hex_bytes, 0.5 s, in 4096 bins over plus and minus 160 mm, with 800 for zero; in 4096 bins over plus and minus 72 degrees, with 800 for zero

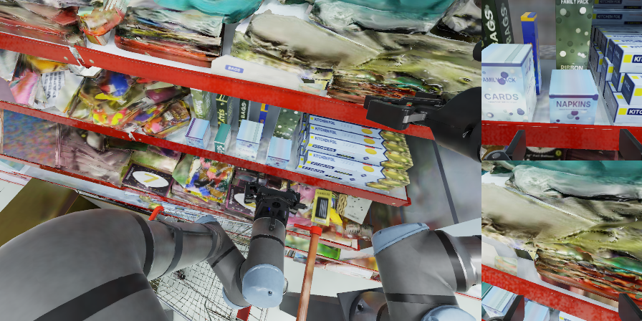R 267 244 272, -9 54 84, 99 -2 12, 88. L 127 566 272, 20 36 91, 98 -1 -22, 87. Camera 655, 5 86 51, 100 -5 0

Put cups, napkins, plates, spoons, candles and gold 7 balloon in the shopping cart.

8008008008008008000008047F7811800800800012
